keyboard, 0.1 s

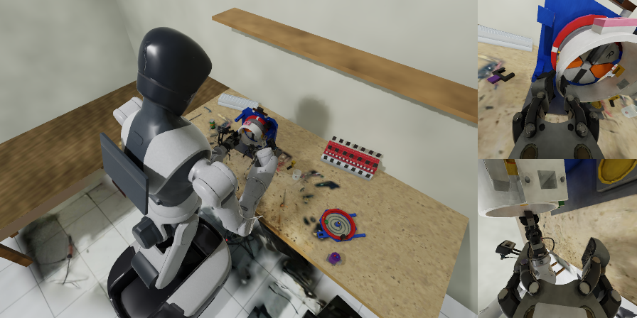R 76 1017 882, -25 63 74, 41 76 -51, 100. L 5 1023 1028, 61 -1 79, 75 -34 -57, 8. Camera 1164, 0 77 63, 100 0 0

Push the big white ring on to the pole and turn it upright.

L> f1 x8
